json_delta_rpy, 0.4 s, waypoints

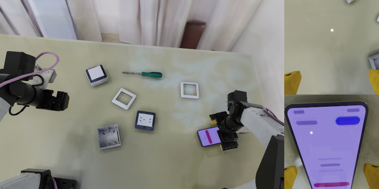R 273 -331 23, -1 1 -100, -95 -30 0, 94. L 266 319 201, 32 -1 -95, -1 -100 0, 94. Camera 10 -17 804, 47 3 -88, 11 -99 2

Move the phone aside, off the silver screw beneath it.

{"right": {"position": {"x": -1.0, "y": 0.6, "z": -9.5}, "rotation": {"roll": 0.1, "pitch": -0.3, "yaw": 0.1}}, "left": {"position": {"x": 0.0, "y": -0.1, "z": 0.0}, "grip": 1.00}}
